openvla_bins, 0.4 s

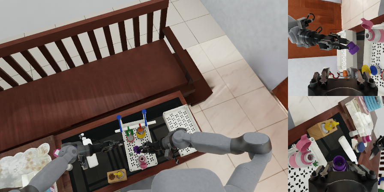R -31 329 1239, -77 34 54, -62 -58 -53, 31. L -128 272 1192, 90 -11 42, -32 51 80, 51. Camera 1461, -1 -44 -90

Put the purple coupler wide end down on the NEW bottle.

134 140 135 81 158 127 0 128 127 128 128 128 128 150
